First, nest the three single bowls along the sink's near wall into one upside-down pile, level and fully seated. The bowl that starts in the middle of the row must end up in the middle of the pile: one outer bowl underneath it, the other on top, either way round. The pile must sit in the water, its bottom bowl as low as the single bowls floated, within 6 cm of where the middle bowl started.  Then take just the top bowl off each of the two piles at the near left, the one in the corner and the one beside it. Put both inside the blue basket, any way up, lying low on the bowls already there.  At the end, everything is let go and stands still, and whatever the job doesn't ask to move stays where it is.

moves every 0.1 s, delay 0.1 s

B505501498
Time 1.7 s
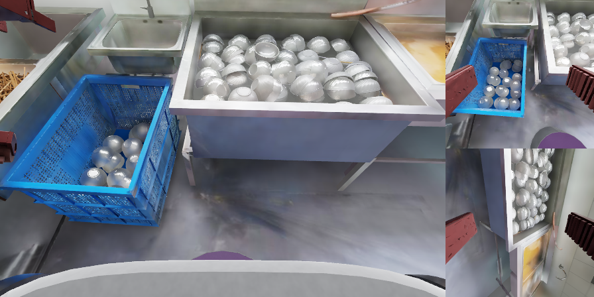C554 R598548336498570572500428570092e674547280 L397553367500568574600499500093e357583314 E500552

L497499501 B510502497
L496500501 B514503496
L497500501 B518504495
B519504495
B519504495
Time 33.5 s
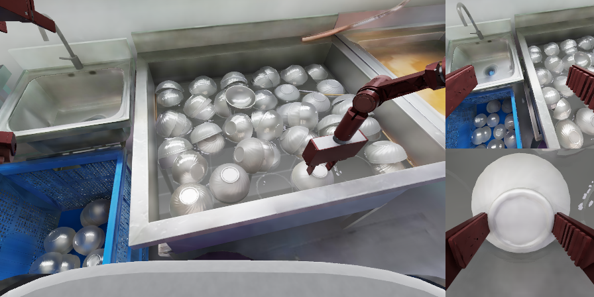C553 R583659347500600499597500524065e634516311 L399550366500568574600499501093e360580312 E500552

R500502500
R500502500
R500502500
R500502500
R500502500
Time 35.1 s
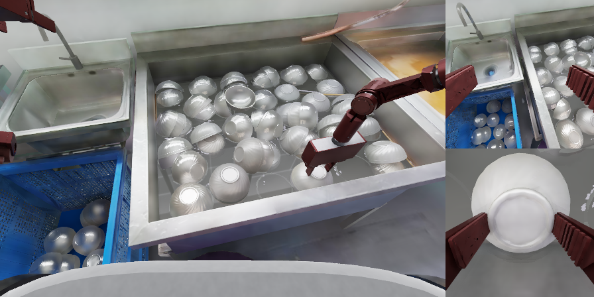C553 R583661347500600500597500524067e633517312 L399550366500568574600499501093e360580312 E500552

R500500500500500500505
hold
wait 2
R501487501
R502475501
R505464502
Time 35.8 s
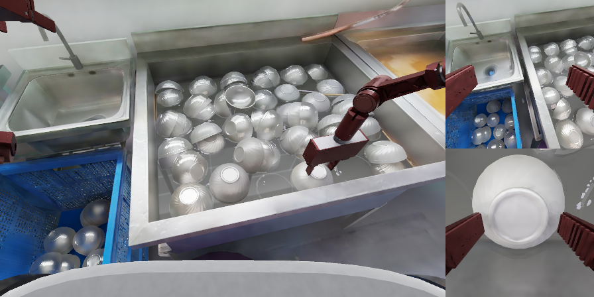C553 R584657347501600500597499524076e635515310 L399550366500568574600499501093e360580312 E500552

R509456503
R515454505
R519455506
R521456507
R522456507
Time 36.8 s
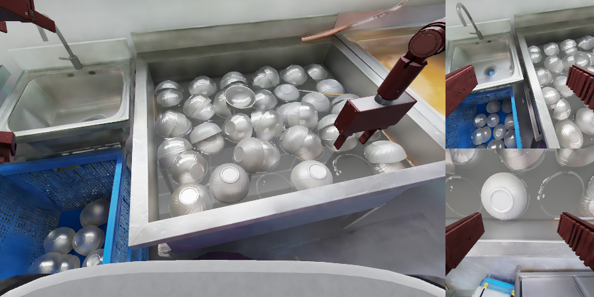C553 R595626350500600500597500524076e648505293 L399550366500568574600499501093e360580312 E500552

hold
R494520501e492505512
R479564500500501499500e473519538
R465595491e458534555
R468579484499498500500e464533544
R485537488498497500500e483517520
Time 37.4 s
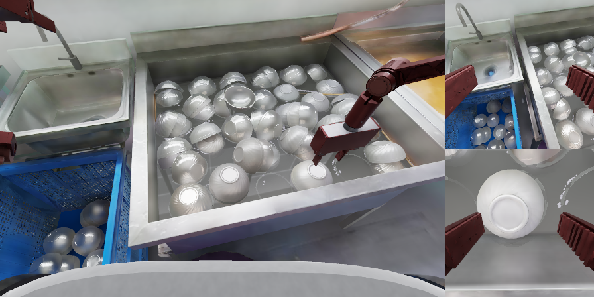C553 R585652348501600500597499523076e639512306 L399550366500568574600499501093e360580312 E500552

R497508497
R499500500
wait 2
R500501500
R501502500
R500503500
R500503500
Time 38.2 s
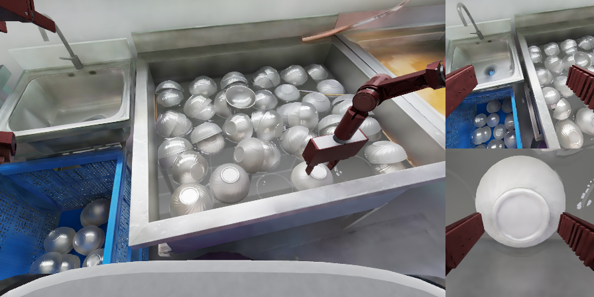C553 R583658346501600499597499525076e635517311 L399550366500568574600499501093e360580312 E500552

R500502500
R500502500
R500503500501500501500
R500503500
R500502500
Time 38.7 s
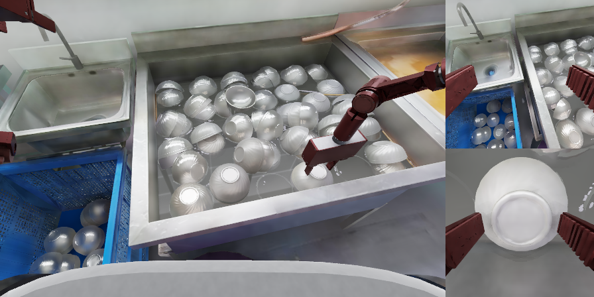C553 R583659347500600500597500525076e635517311 L399550366500568574600499501093e360580312 E500552

R500502500
R500502500
R500502500500501500494
R500501500500501500494
hold
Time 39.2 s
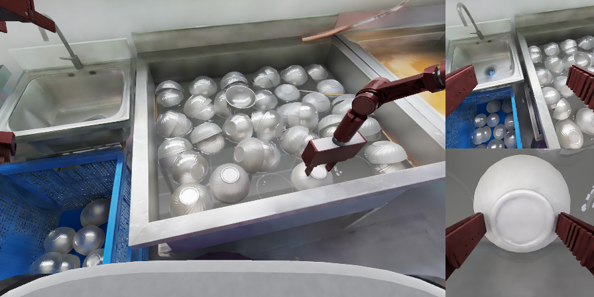C553 R583660347500600500597500524071e635518311 L399550366500568574600499501093e360580312 E500552

hold
hold
hold
R500500500500500500479
R501500500500500500479
R501500500500500500486
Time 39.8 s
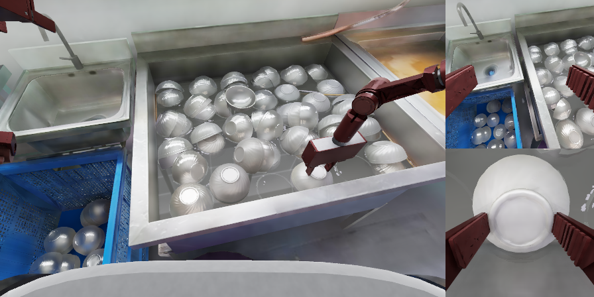C553 R583660347500600500597500524064e635518311 L399550366500568574600499501093e360580312 E500552

R500500499500500500486
R500500499499500500486
hold
hold
hold
hold
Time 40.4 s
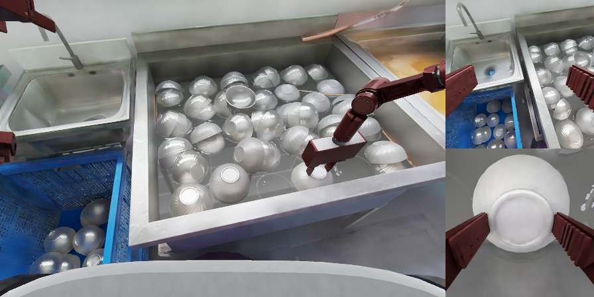C553 R583660347500600500597500524064e635518311 L399550366500568574600499501093e360580312 E500552

R500501500500495500490
R500501500500490500490
R500501500500488500490
R500501500500488500490
R500500500500489500490
R500500500500489500490
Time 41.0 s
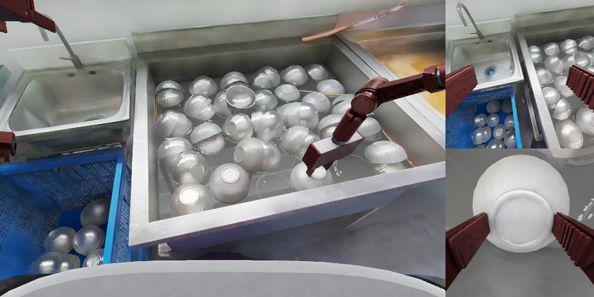C553 R582660347500600500591500541064e636519311 L399550366500568574600499501093e360580312 E500552

R500500500500498500490
R500499500500508500490
R501500500500512500490
R500500500500512500490
R500501500500511500490
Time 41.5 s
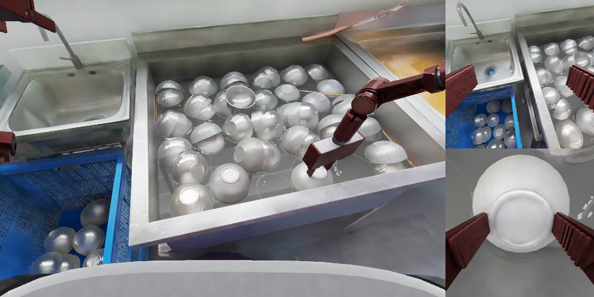C553 R583661347500600499593500536064e636520311 L399550366500568574600499501093e360580312 E500552

R500502500500511500490
R500502500500501500490
R500501500500491500490
R500501500500489500490
R500502499500489500490
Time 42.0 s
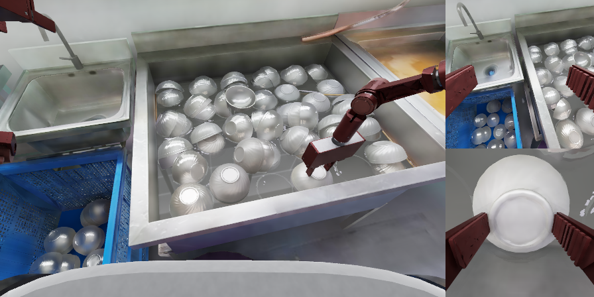C553 R583661347500600500594500533064e635519312 L399550366500568574600499501093e360580312 E500552

R500501499500494500490
Re497497500
hold
R500500500
hold
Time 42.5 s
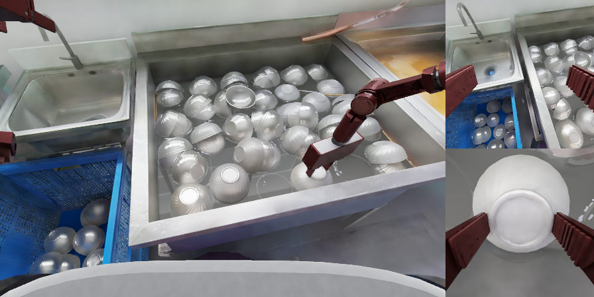C553 R583661347500600500592500540064e636519312 L399550366500568574600499501093e360580312 E500552

hold
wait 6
R500500500500500500514
R500500500500500500512
R500500500500500500505
hold
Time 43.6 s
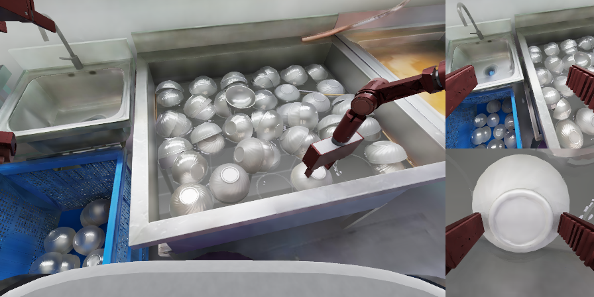C553 R583661347500600500592500540076e636519311 L399550366500568574600499501093e360580312 E500552

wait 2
R501488500
R502475500
R505463503
R509456503
R515455505
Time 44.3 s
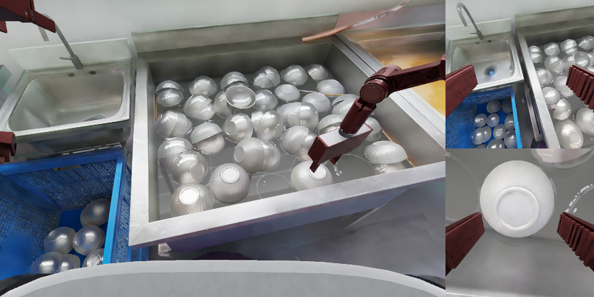C553 R585650347501600499591500541076e640514306 L399550366500568574600499501093e360580312 E500552

R519456506
R521456506
R522457506
R512476504
R502494502
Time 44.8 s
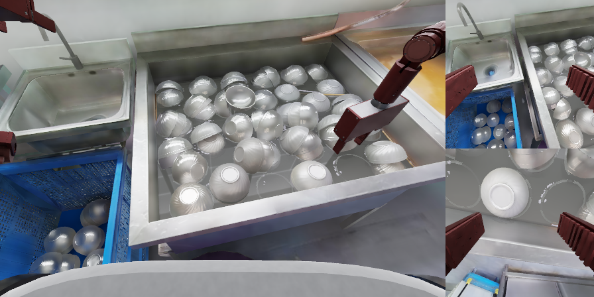C553 R595627350500600499591500541076e650507293 L399550366500568574600499501093e360580312 E500552

Re503504500
hold
hold
hold
hold
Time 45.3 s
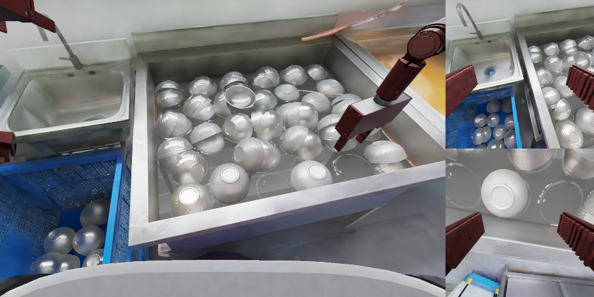C553 R595626350500600499591500541076e651507293 L399550366500568574600499501093e360580312 E500552

L505502501e502499501
L520506505498503500500e505498504
L538512510496506499500e510495507
L556519512494507499500e515493510
L571527512491508499500e520490512
L582537508488509498500e524489514
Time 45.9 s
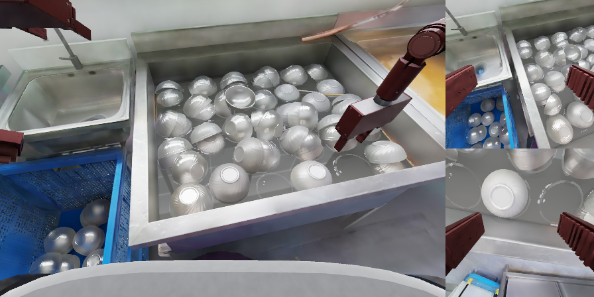C553 R595626350500600499591500541076e651507293 L418557370506573568600498493093e365578315 E500552

L591546502486509498500e529489514
L594555494485508499500e532488515
L593564486483506500500e535487514
L588569478482503500500e537486513
L578574472481499501500e538486511
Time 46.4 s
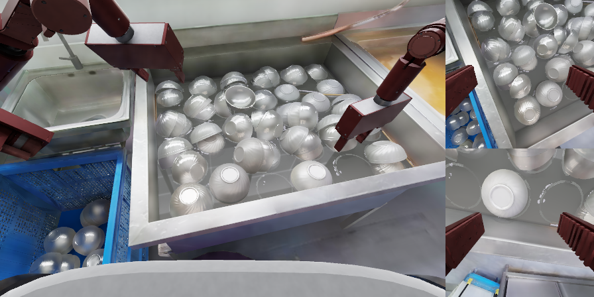C553 R595626350500600499591500540076e651507293 L466586367516589543598490482093e381571323 E500552

L569577466481496502500e540487509
L556577465482493503500e539488507
L545573467484491504500e539488505
L534569470486489505500e537489503
L525563474489488505500e534491502
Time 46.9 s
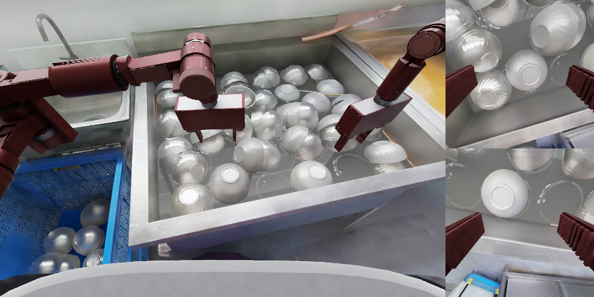C553 R595626350500600499591500540076e651507293 L498627350509599512600491499093e402565327 E500552

L517555480492488505500e530492500
L510546485494488504500e526494499
L507536490495490503500e520495499
L504526493497493503500e516497499
L502514497499496502500e509498499
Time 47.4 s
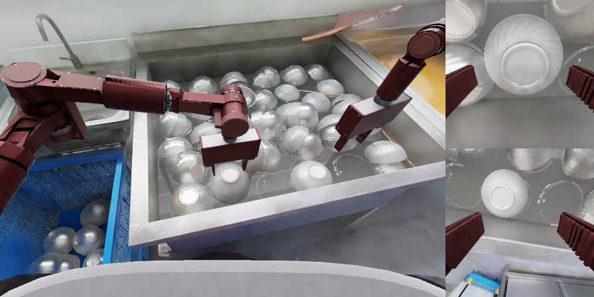C553 R595626350500600499591500540076e651507293 L505652341500600500598500521093e416561327 E500552

L500505499e503499500
hold
hold
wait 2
L501501500500499500484
L501502501500499500484
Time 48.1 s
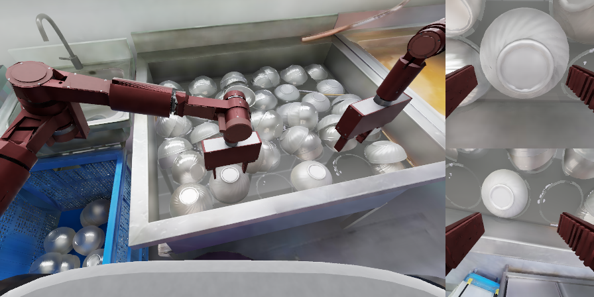C553 R595626350500600499591500540076e651507293 L505654340499600499597501524087e418561327 E500552

L501502501
L501502500
L501502500
L501502501
L501502501
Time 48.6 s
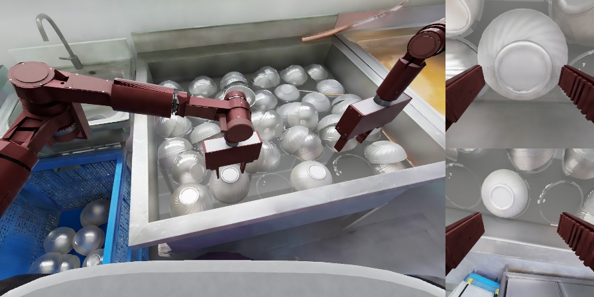C553 R595626350500600499591500540076e651507293 L506655341499600500597501525077e418561327 E500552

L501502500
hold
L500502500
L500503500
L500503500
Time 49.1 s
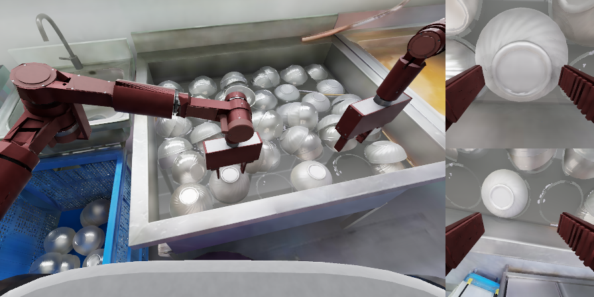C553 R595626350500600499591500540076e651507293 L506656341499600499597501525077e419561327 E500552

L500503500
L500502500
L500502500
L500503500
L500503500
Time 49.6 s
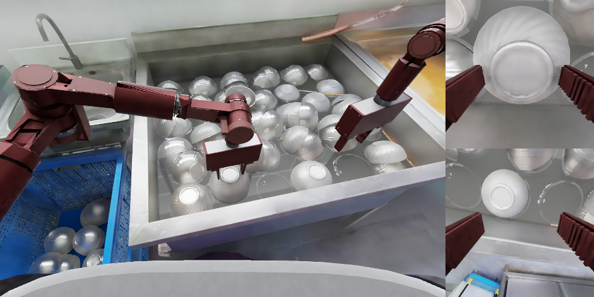C553 R595626350500600499591500540076e651507293 L506657341499600499597501525077e419562327 E500552

L500502500
L500502500
L500503500
L500503500
L500502500
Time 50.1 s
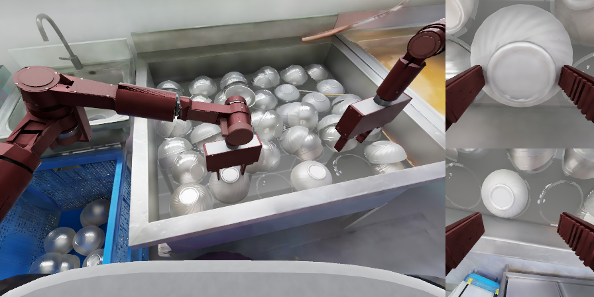C553 R595626350500600499591500540076e651507293 L506658341499600499597501525077e419563326 E500552

L500500500
hold
L500500500
L500499500
L499498500
hold
L500498500
L500498500
L500499499500500500494
L500499500500500500494
L500499500500500500478
L500500500500500500479
L500500500500500500488
